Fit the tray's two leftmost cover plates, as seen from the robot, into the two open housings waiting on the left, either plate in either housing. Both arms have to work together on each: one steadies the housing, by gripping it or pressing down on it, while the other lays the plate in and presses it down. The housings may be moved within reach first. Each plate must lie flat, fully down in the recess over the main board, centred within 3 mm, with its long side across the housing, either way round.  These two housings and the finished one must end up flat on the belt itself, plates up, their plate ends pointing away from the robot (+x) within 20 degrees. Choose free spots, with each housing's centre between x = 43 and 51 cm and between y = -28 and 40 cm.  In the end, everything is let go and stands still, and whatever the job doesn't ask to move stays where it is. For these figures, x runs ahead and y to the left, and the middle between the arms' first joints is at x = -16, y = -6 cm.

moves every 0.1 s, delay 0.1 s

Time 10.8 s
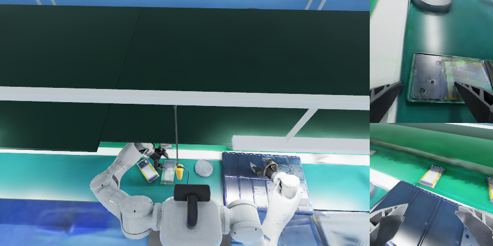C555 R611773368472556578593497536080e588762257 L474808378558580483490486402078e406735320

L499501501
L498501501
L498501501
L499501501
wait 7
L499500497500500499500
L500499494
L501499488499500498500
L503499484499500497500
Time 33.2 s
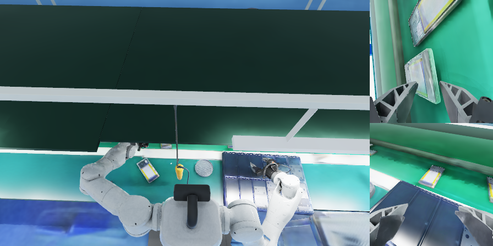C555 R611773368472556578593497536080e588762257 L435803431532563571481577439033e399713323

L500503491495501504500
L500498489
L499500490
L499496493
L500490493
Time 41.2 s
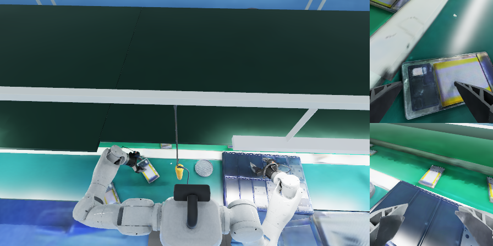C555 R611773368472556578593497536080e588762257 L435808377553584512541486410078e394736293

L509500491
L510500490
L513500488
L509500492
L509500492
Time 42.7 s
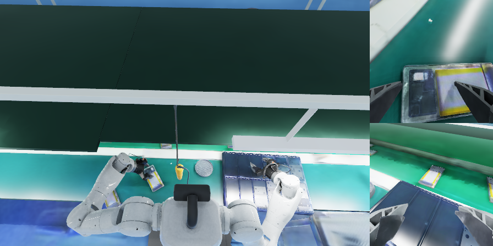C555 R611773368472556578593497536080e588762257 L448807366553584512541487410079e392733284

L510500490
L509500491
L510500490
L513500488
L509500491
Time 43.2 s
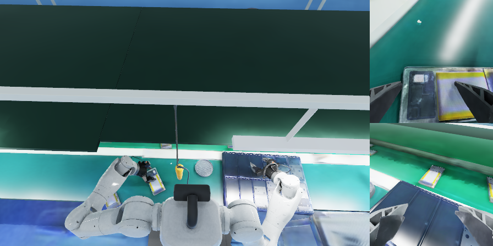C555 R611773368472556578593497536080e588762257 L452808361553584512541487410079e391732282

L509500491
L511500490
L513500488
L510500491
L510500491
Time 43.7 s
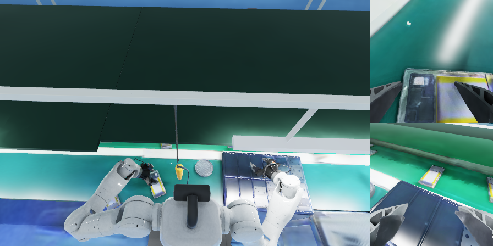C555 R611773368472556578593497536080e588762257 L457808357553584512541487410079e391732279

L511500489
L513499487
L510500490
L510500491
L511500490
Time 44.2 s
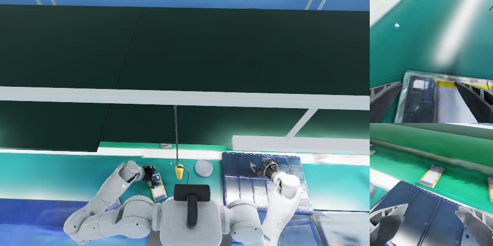C555 R611773368472556578593497536080e588762257 L461808353553584512541487410079e391732277

L513500488
L509500491
L509500491
L511500489
L514500487
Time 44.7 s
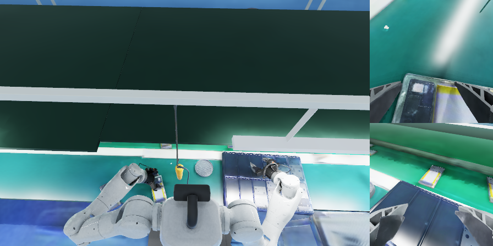C555 R611773368472556578593497536080e588762257 L465808349553584512541487410079e392732275

L509500490
L509500491
L511500490
L514500487
L510500490
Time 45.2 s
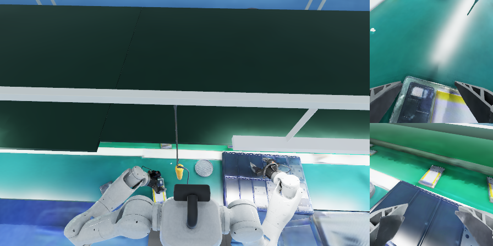C555 R611773368472556578593497536080e588762257 L469808345553584512541487410079e393733273

L510500489
L511500488
L513500486
L509500490
L504495494
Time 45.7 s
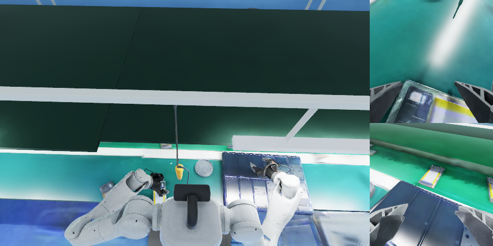C555 R611773368472556578593497536080e588762257 L473807342553584512541487410079e393734272

L500490498e494490505
L498489501e493489506
L497488503
L498486502
L498484502
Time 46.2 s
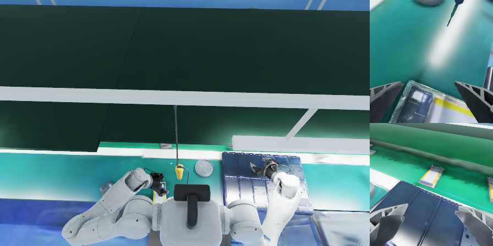C555 R611773368472556578593497536080e588762257 L473803341553584511541486410079e391730273

L498485502
L498485502
L499489501e495489504
L500495500e496491504
hold
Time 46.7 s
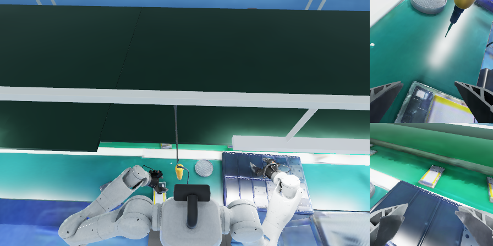C555 R611773368472556578593497536080e588762257 L472797342553584511541486410079e390727273

hold
hold
L500499500501501501500e499499501
L500501501502502502500e499498503
L499502504503503503500e498496507
L499503506505505505500e496494510
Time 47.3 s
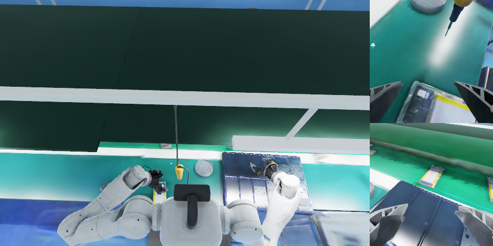C555 R611773368472556578593497536080e588762257 L472797342552585512540488409079e389726275

L497504508508507506500e496492512
L496504508509509507500e495489513
L493505509510510509500e494486516
L490504512511512511500e494483518
L487504512512513512500e494480517
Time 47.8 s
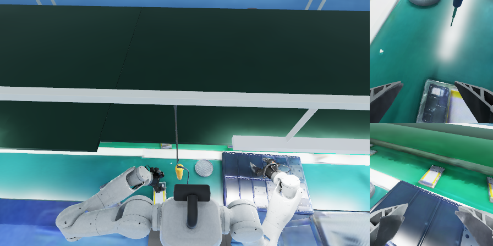C555 R611773368472556578593497536080e588762257 L469800348542589519524510403079e387719282

L484503514513513512500e495476515
L480502513513513513500e495472513
L474499513514514514500e496469510
L470497512514514514500e497466506
L465495510513513515500e499465501
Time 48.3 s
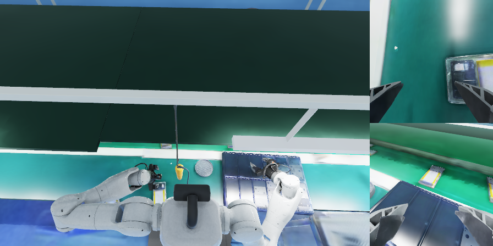C555 R611773368472556578593497536080e588762257 L458800356528590535495537407079e385705287

L461493508512512515500e500463496
L458490506512512514500e502462491
L455488503511511514500e504463484
L453486498510509514500e506465478
L454484493509507512500e509467472
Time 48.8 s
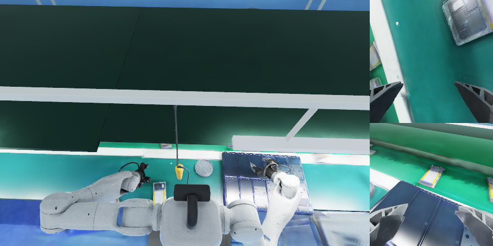C555 R611773368472556578593497536080e588762257 L436794360515585550465552422079e386687281

L455483487508505510500e511470466
L457483483507503509500e514475461
L462484479506502507500e516481457
L469486475506501504500e518487454
L476488472506499502500e521493452
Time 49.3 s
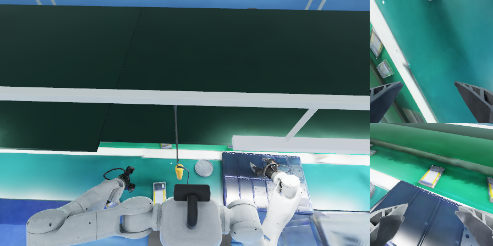C555 R611773368472556578593497536080e588762257 L416786351508579560451556433079e393675263

L484491471506498500500e523499451
L494494472507498497500e524506452
L503496473507497494500e526512453
L511498476507496492500e527517456
L518499482508496491500e527521459
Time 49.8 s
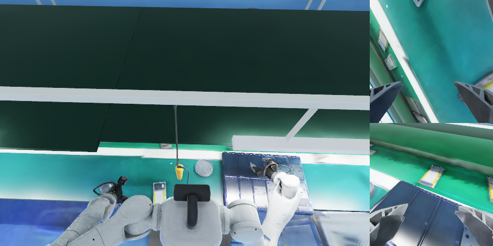C555 R611773368472556578593497536080e588762257 L413783339510573568455564438079e403676241

L525500487509497490500e527525463
L531499492509498489500e527528467
L534498496509498489500e527529472
L535496501510498489500e526529477
L536495504510498489500e524528481
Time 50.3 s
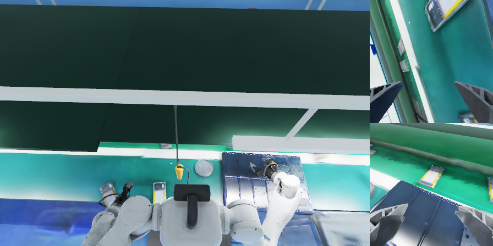C555 R611773368472556578593497536080e588762257 L427782333519560578470579447079e416688224

L534494506509499489500e521526485
L531493507508500490500e519524488
L527492508507500492500e517521491
L522492508506499493500e513517494
L516493506505500495500e509512496
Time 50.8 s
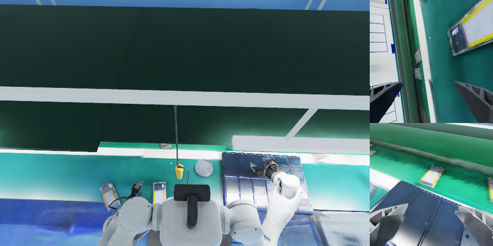C555 R611773368472556578593497536080e588762257 L442779335527545585484589458079e425699217

L510496504503500497500e505508498
L504499502e502504499
hold
hold
hold
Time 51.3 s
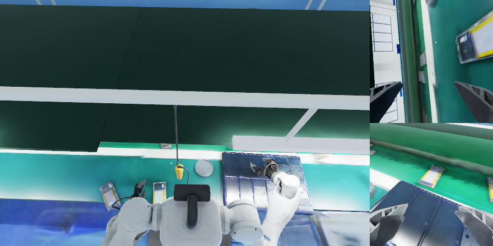C555 R611773368472556578593497536080e588762257 L445778336529541586488591461079e429702216

hold
L497507495500499501500e503501499
L492525479501497502500e510503496
L494548455500495503500e519505494
L509561435498497502500e525507492
L532559426497500498500e526507493
L544546433498502496500e522507495
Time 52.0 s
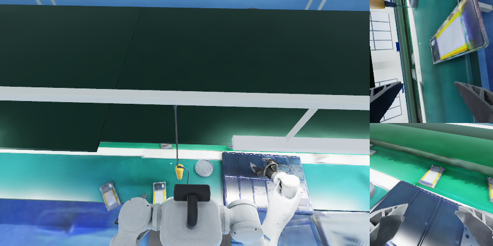C555 R611773368472556578593497536080e588762257 L448798313525540588485591462079e435704213

L537528454498503496500e515505497
L518512480499501498500e507502499
L504503495
hold
hold
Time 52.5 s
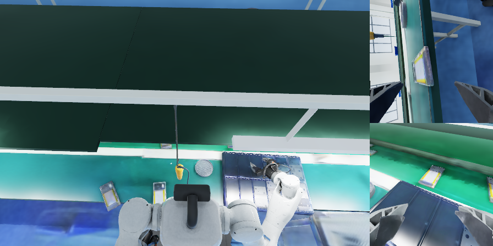C555 R611773368472556578593497536080e588762257 L457805301528541587487591462079e440707212

hold
L503505511502500499500e499513501
L509513532505500498500e500536505
L511515539507500498500e500543507
L506507524505500499500e500525505
L502503506
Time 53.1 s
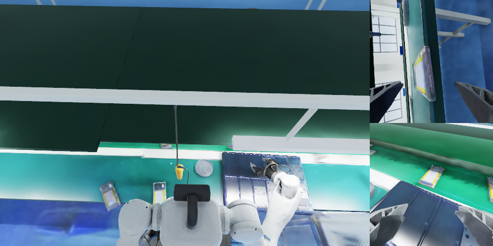C555 R611773368472556578593497536080e588762257 L461809312529534590489594468079e440716214

hold
hold
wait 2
L500501500499500500460
L500500500499500500460
L500499500500501499460
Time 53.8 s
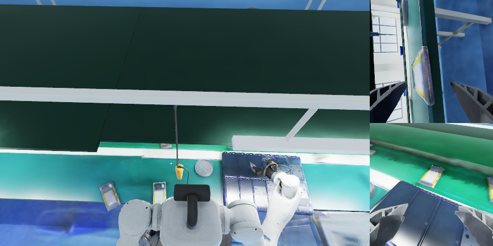C555 R611773368472556578593497536080e588762257 L461809312529534589489594467057e440718214

L500500500500500499460
L499500500500500500465
L499500500500500500482
L499500500500500500484
L499500500500500500484
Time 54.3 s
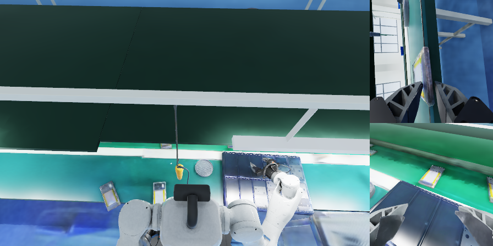C555 R611773368472556578593497536080e588762257 L461809312530534589490594468017e440717214

L499500500500500500484
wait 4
L499485501503500500490e500491498
L499451504509500498490e499472495
L501423506513500496486e499456494
L502434504510500497491e499460496
L503467502505501498493e500479498
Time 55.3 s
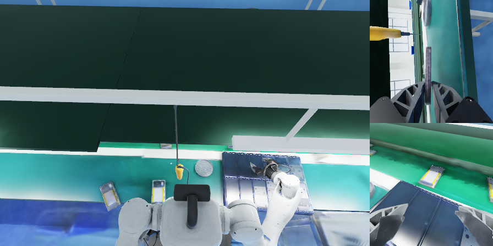C555 R611773368472556578593497536080e588762257 L460786314530521593493598480008e440708212

L502490500502501499493
L501497501501500500493
L502498500
L502498500
L502498500
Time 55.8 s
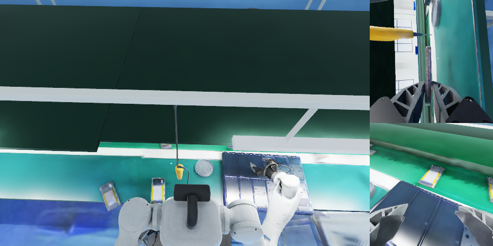C555 R611773368472556578593497536080e588762257 L460785314530520593493598481008e440704212

L502498501
hold
hold
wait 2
L499503505499501499493e495505501
L495510519498504496493e482519505
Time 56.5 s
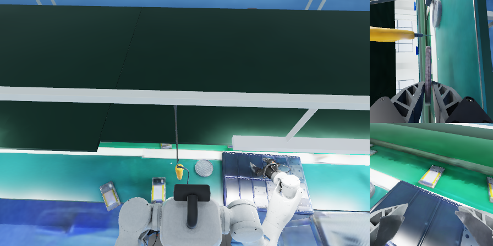C555 R611773368472556578593497536080e588762257 L461784314531520593494598481008e438705213

L492515539497508494493e466537513
L491515557498513494493e454549524
L493506571499517496493e448554536
L494493578500520499493e446550547
L497479576501521501493e449541553
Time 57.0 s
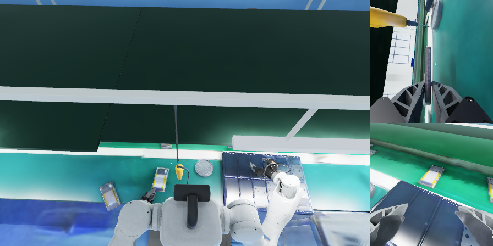C555 R611773368472556578593497536080e588762257 L459791338551522583500597474008e421722224

L498470566503520504493e457529553
L498468550504516505493e468517544
L497476531503509504493e481508528
L498489514502504502493e492503512
L499498504
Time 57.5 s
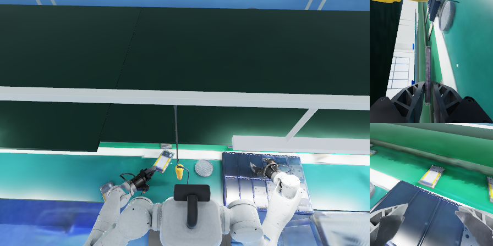C555 R611773368472556578593497536080e588762257 L460779363570523568489597479008e405734244

hold
hold
hold
L503502502e501504502
L512510507499502500493e503515509
L524519513498505499493e507527519
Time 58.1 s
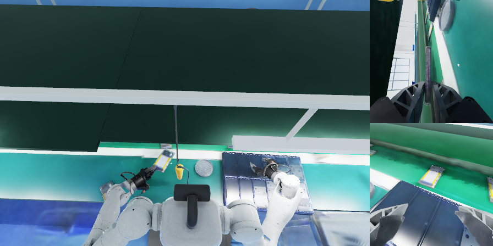C555 R611773368472556578593497536080e588762257 L462781364571524567488597478008e405738248

L536522517498508498493e509535528
L543521519499509499493e510534533
L541516517500509500493e509528531
L528509511500507500493e506518523
L512503506e503508510
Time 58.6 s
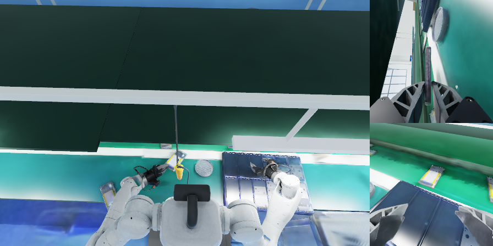C555 R611773368472556578593497536080e588762257 L479790370580524555486597478008e409750258

L503501502
hold
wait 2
L499506500e502502500
L499515499e505504501
L499517498e505505501
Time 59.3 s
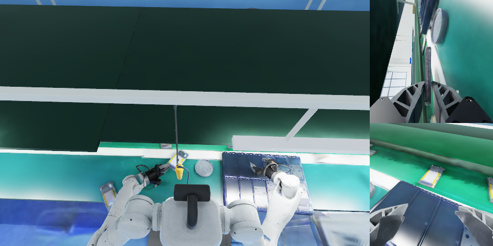C555 R611773368472556578593497536080e588762257 L480792370580525555485596478008e410752261

L500510499e503502500
L500503500
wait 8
R498500502500499500500e501500501
R492498506501495499500e505498503
R483496513503490497500e511496506
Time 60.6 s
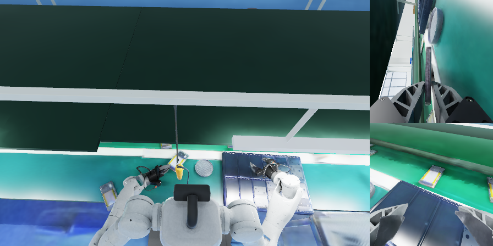C555 R610773368470556577592497538080e589761258 L480795370580524555486597478008e411753261

R474495518504486495500e516493510
R466496521504482494500e521491513
R460497521504479493500e526487516
R456499519504476492500e529483519
R453503514503474492500e531480521
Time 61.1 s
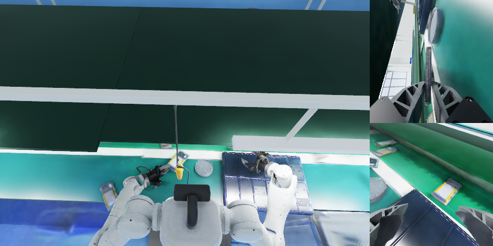C555 R595771378454555570577485562080e598757262 L480795370580524555486597478008e411753261

R453509508503473492500e532475522
R457515501502472491500e532471521
R464521492499473491500e532466522
R474525485498475492500e531462520
R486529477497476492500e528458518
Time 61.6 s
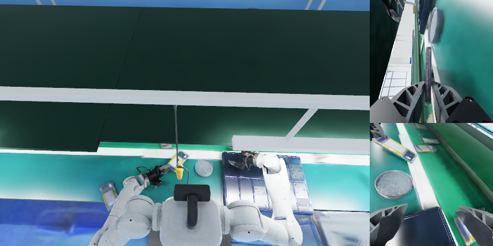C555 R573777379434560545537474589080e614743272 L480795370580524555486597478008e411753261

R499532471495479491500e525455516
R513532467494482492500e522452514
R527530463492485492500e519450511
R541526461492490492500e515448507
R550519461493493492500e511448503
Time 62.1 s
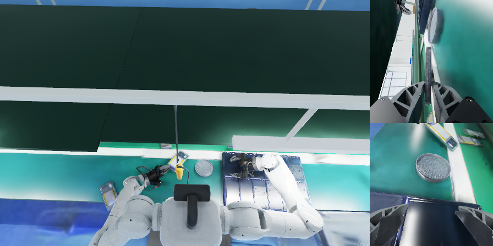C555 R578792361431571514500481598080e625718278 L480795370580524555486597478008e411753261

R558513459492496492500e507450501
R562505460493499493500e504452498
R564498462495502493500e501454496
R563493464496504493500e498457494
R559489466496505494500e496462494
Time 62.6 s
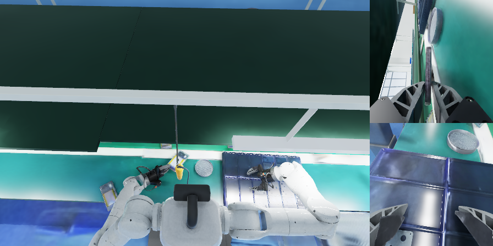C555 R603794343438578505497491600080e628696277 L480795370580524555486597478008e411753261

R553486468497505494500e495468493
R545485472498505494500e495472492
R536485478499504496500e495478493
R526488484500503497500e496485495
R516493490500502498500e497491497
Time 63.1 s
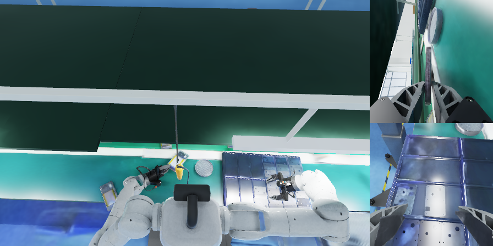C555 R625787328445583506503494600080e626682275 L480795370580524555486597478008e411753261

R507497496e499496499
R502499499
hold
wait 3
R490514503e503511498
R469536512e507531496
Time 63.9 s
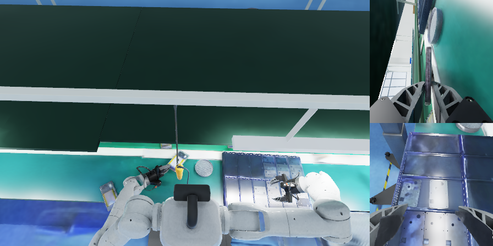C555 R627787327446584507504495600080e626681274 L480795370580524555486597478008e411753261

R458539519e508538498
R471519516502499502500e504522501
R492503509
R500499502
R500499502
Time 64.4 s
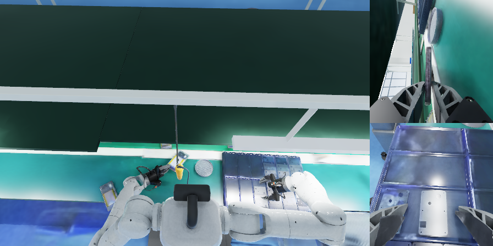C555 R617798332446584507504494600080e627691273 L480795370580524555486597478008e411753261

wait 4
R500502501500500500475
R500504501500500500475
R500505501500500500486
R500505501
R499505501
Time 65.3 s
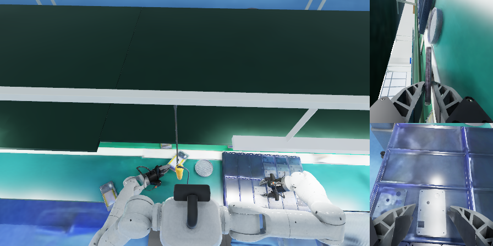C555 R617799332446584507504494600055e628692273 L480795370580524555486597478008e411753261

R499504500
R500504500
R500505499
R500506499
R500506498
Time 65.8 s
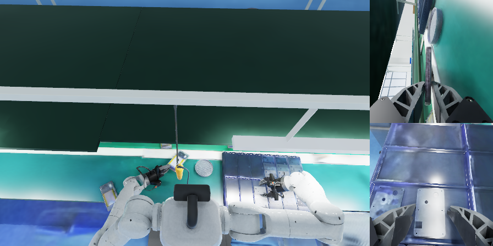C555 R617801333446584508504494600055e628693274 L480795370580524555486597478008e411753261

R499504498
R499503498
R499503498
R499503498
R499503498
R499503498
R499503498
R499503498
R499502498
R499502498
R499501498
R499501498
R499501498
R499501498
R499501498
R499501498
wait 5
R499502499499499500460
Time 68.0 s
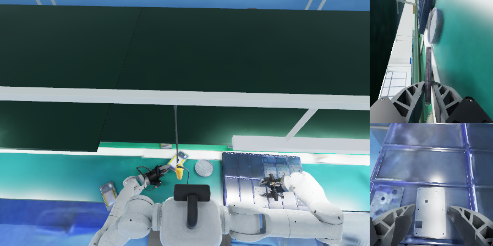C555 R617802333446584508504494600055e628694274 L480795370580524555486597478008e411753261

R499502499499499500460
R500501499500500500460
R500501499500500500460
R500501499500500500460
hold
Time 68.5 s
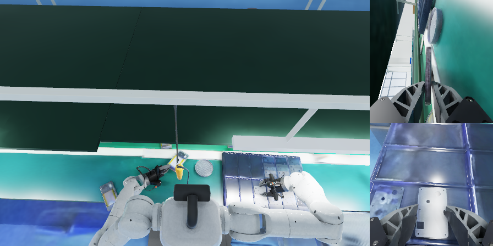C555 R617802333446584507504494600044e628692273 L480795370580524555486597478008e411753261

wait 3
R496476508e499489496
R487430518e494466485
R485413523e491458480
R493447515504499499490e494475486
R498484504
